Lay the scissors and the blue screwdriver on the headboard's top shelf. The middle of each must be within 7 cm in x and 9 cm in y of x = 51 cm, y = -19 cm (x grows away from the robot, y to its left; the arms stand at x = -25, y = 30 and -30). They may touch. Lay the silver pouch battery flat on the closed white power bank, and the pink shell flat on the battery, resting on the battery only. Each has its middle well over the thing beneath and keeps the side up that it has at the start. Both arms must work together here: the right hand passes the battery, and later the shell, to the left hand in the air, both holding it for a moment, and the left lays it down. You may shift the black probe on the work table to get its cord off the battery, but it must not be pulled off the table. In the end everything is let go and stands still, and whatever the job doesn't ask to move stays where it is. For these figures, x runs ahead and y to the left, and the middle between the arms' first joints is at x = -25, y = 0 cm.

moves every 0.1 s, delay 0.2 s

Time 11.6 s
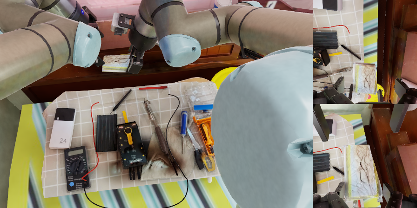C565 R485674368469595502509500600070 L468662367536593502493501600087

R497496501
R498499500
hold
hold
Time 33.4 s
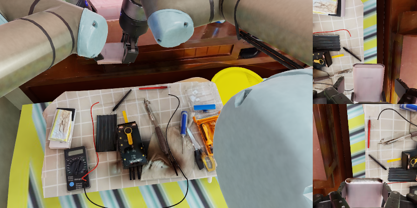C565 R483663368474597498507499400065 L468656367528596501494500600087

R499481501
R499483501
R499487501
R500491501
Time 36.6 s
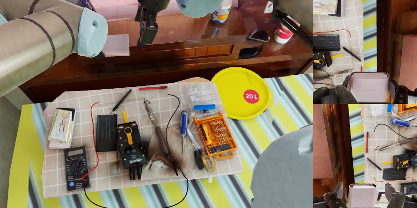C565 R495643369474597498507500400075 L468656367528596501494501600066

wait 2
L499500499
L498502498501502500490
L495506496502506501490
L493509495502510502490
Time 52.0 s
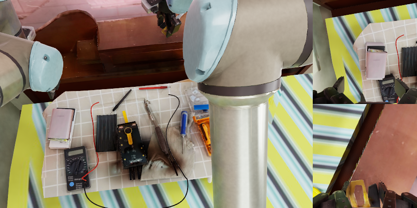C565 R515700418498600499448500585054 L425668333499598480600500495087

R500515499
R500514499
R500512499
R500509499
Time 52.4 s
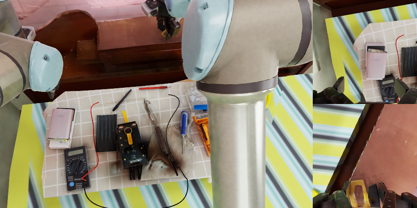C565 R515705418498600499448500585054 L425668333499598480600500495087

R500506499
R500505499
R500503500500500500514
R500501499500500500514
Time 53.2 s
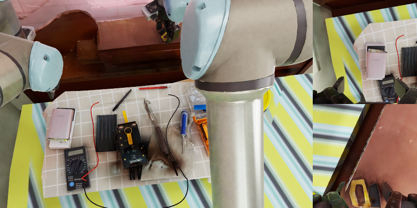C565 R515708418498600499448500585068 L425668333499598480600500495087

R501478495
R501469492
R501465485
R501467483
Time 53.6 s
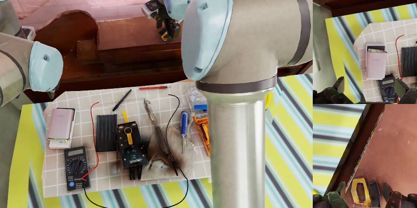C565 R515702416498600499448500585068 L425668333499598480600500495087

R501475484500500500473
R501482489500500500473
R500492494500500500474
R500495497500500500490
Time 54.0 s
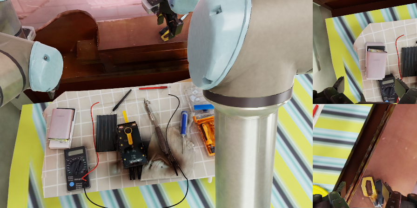C565 R515692410498600499448500585046 L425668333499598480600500495087

hold
hold
hold
hold
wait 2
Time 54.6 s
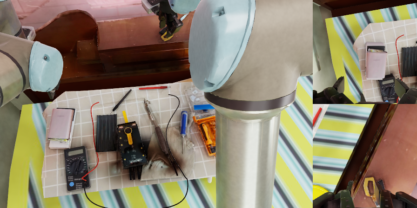C565 R515691410498600499448500585041 L425668333499598480600500495087

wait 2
R500500497500498500500
R502500489500495500500
R503500476500490500500
R505500461501486500500
R507501448501481500500
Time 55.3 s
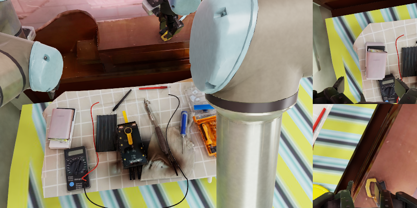C565 R516692406499600498443500582041 L425668333499598480600500495087

R509501437501478500500
R511503429501476500500
R512503422501474500500
R513505416501473499500
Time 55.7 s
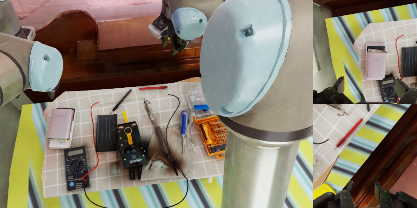C565 R519692384499600499424500565041 L425668333499598480600500495087

R514505413501473499500
R514506414501475499500
R514506419501476500500
R512506427500479500500
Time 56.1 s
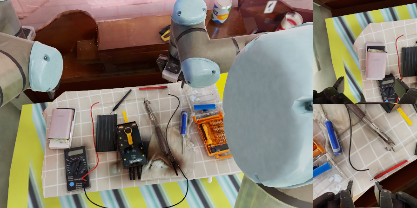C565 R524694352499600500407500536041 L425668333499598480600500495087

R511506437500482500500
R508504453500487499500
R505503471501491499500
R502501488500496500500
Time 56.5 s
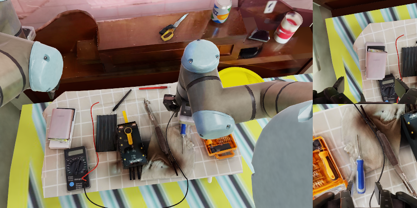C565 R528696328500600500401500513041 L425668333499598480600500495087

R501501497
hold
hold
hold
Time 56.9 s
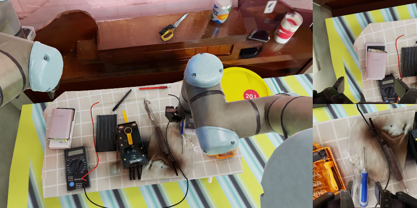C565 R529697325500600500400500509041 L425668333499598480600500495087

R500502501
R500505501
R500510501
R500513501
R500515500
R500515499
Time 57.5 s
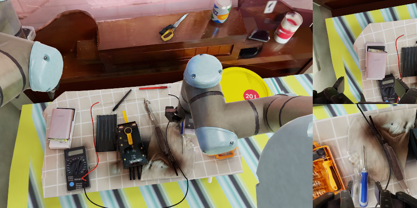C565 R529700326500600500400500509041 L425668333499598480600500495087

R500515499
R500515499
R500514499
R500513498
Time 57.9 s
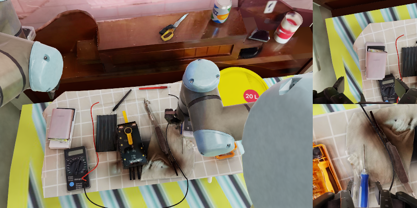C565 R529705326500600500400500509041 L425668333499598480600500495087

R500510499
R500508499
R500506499
R500505499
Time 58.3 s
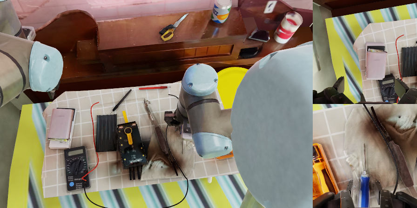C565 R529708326500600500400500509041 L425668333499598480600500495087

R500503499500501500460
R500501499500501500460
R500500499500501500460
R500500499500500500476
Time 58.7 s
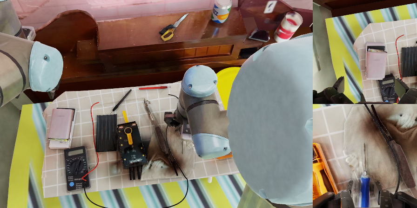C565 R529709326500600500400500510025 L425668333499598480600500495087

R500500499500500500481
R500500499500500500481
R500491500500500500481
R500482500
R499464507
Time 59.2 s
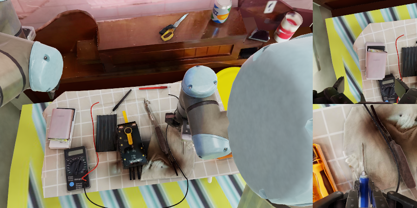C565 R529707325500600500400500510019 L425668333499598480600500495087

R499453513
R499456516
R499468514
R500486508
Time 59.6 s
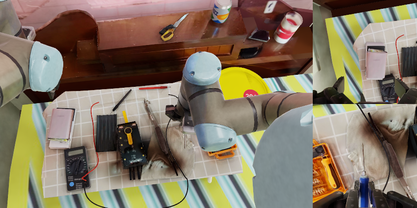C565 R528694328500600500400500510019 L425668333499598480600500495087

R500494504
hold
hold
hold
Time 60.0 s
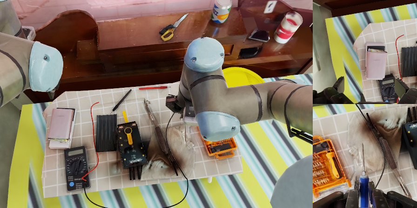C565 R528690330500600500400500510019 L425668333499598480600500495087

R500499505
R500498516500502500490
R499497533500506500490
R500497549500509500490
R500497564500511500490
R502498575500513500490
R504499583500515500490
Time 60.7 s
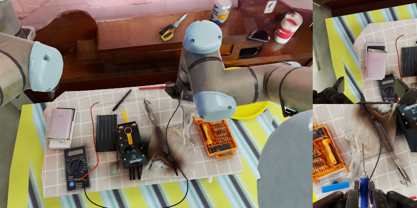C565 R528689350500600500402499521019 L425668333499598480600500495087

R507502588500517500490
R510504591499517500490
R512507590499518500490
R515509587500517500490
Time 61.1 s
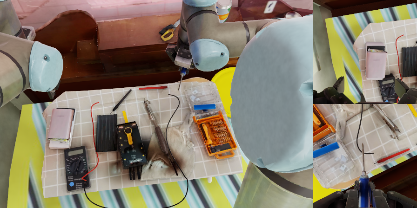C565 R530689378500600500408499538019 L425668333499598480600500495087

R516511581500517500490
R517513574500516500490
R517513565499515500490
R517513555500513500490
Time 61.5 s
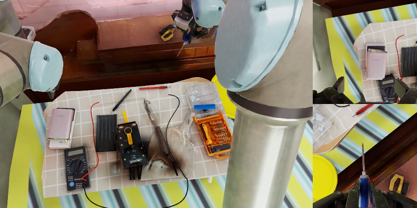C565 R536693411500600500419500559019 L425668333499598480600500495087

R515512544500511500490
R511511532500508500490
R507507520500505500490
R503503508
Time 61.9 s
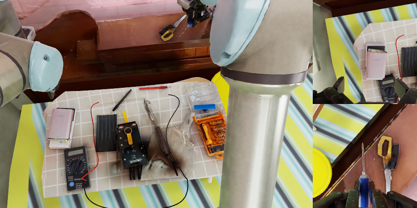C565 R541697427500600500428500569019 L425668333499598480600500495087

R501501501
hold
hold
hold
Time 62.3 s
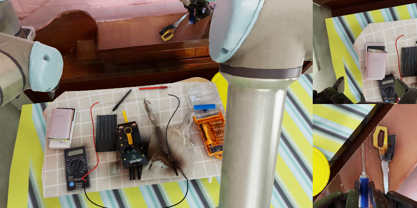C565 R541698428500600501428499570019 L425668333499598480600500495087

R500503500
R500506500
R500511500
R500515500
R500515500
R500515499
R500512499
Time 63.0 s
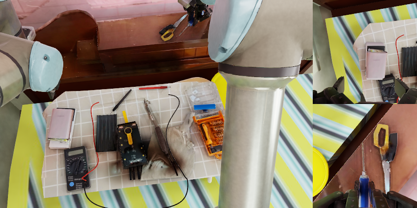C565 R541701428500600501428499570019 L425668333499598480600500495087

R500510499
R500506500
R500505500
R500503499499500500514
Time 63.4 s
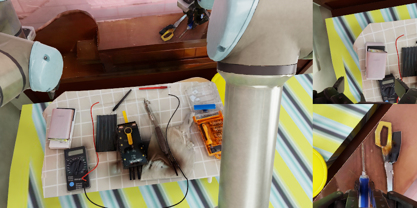C565 R541705428500600501428499570019 L425668333499598480600500495087

R500501500499500500514
R500500500500500500514
R500501500500500500507
R501495499
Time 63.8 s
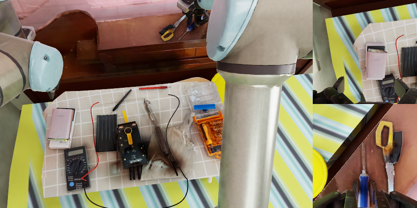C565 R541705428500600500428500570033 L425668333499598480600500495087

R501486499
R501471494
R500459489
R501451478
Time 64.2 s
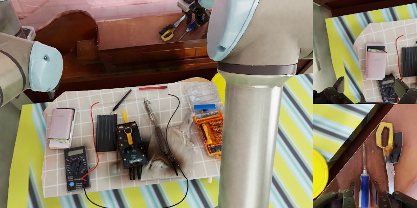C565 R542702427500600499428500570033 L425668333499598480600500495087

R502450472
R503448468
R502449468
R502452469
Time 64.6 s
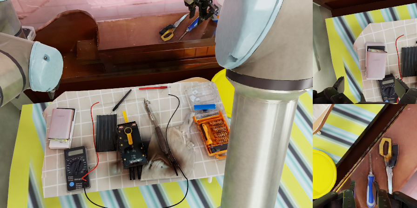C565 R542682416500600500429500570033 L425668333499598480600500495087

R502455470
R502467478
R501476485
R500490493
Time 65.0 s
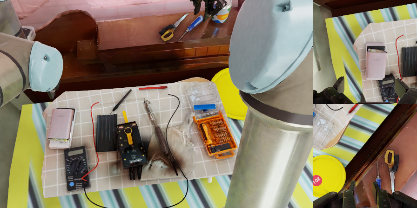C565 R543668407500600500429500570033 L425668333499598480600500495087

R500494497
hold
hold
hold
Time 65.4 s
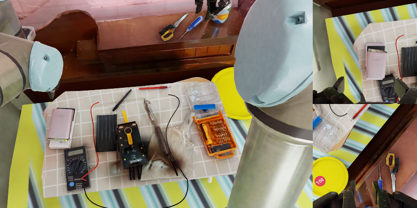C565 R543666405500600500429500570033 L425668333499598480600500495087

hold
R500499500501500500540
R500499500500500500540
R500500500500500500540
R500500500500500500540
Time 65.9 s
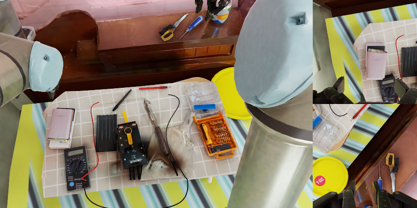C565 R543665406500600500428500570052 L425668333499598480600500495087

R500502500500500500529
R500502499500500500517
hold
hold
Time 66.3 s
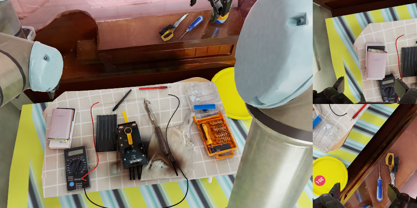C565 R543665405500600500428500570087 L425668333499598480600500495087

hold
hold
hold
hold
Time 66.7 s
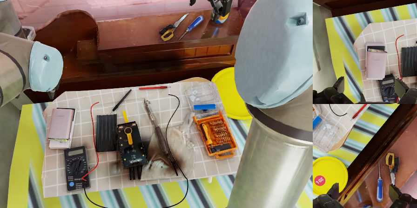C565 R543666406500600500428500570087 L425668333499598480600500495087

hold
hold
hold
hold
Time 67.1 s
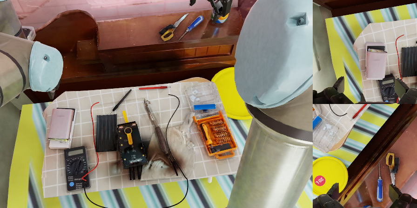C565 R543666405500600500428500570087 L425668333499598480600500495087

hold
hold
hold
hold
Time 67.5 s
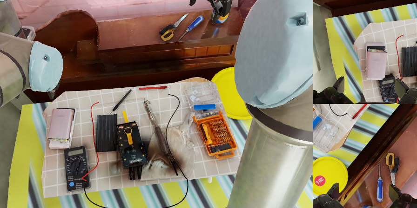C565 R543666405500600500428500570087 L425668333499598480600500495087

hold
hold
hold
hold
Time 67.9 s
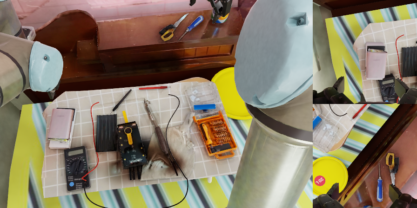C565 R543666405500600500428500570087 L425668333499598480600500495087

done
